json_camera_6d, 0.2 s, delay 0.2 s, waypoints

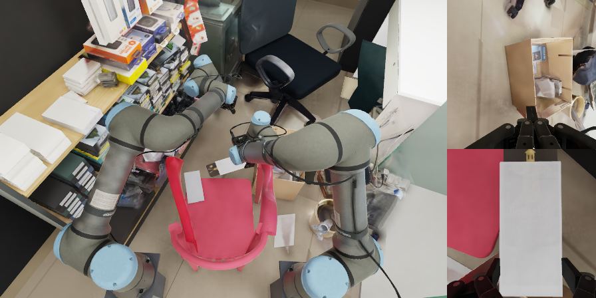R 99 61 1265, -22 61 76, -36 -77 52, 82. L 51 -197 1286, 50 62 61, 82 -10 -57, 0. Camera 1399, 3 -57 -82
{"right": {"position": [0.099, 0.061, 1.265], "rotation": [-0.907, 0.161, -0.390, -0.361, -0.774, 0.520], "gripper": 0.082}, "left": {"position": [0.051, -0.197, 1.286], "rotation": [0.285, -0.782, 0.554, 0.818, -0.102, -0.565], "gripper": 0.000}}

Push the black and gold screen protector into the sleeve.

{"right": {"position": [0.149, 0.022, 1.297], "rotation": [-0.941, -0.020, -0.338, -0.178, -0.820, 0.544], "gripper": 0.072}, "left": {"position": [0.051, -0.197, 1.286], "rotation": [0.287, -0.782, 0.554, 0.818, -0.101, -0.567], "gripper": 0.000}}
